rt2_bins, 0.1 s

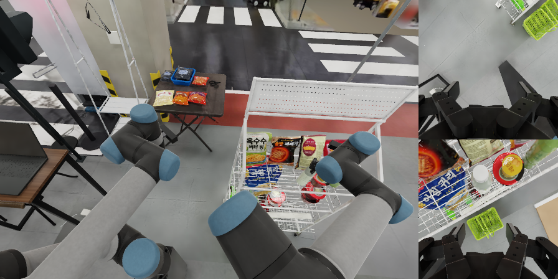R 351 -471 271, 15 -8 -99, -47 -88 0, 59. L 334 243 306, 0 0 -100, -67 -74 0, 85. Camera -62 19 956, 65 3 -76, 7 -100 2

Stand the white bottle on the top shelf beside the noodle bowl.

1 128 128 128 128 128 128 76 128 128 128 128 128 128 0
